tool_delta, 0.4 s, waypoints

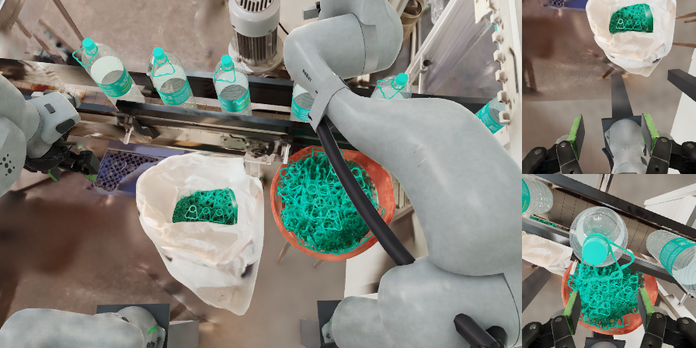R 165 729 504, 5 100 8, 97 -7 24, 68. L -378 720 269, 0 100 0, 100 0 -3, 69. Camera 1084, 1 94 35, 100 -1 0

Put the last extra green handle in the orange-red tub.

R516492494502498493499 L500500500500500499499
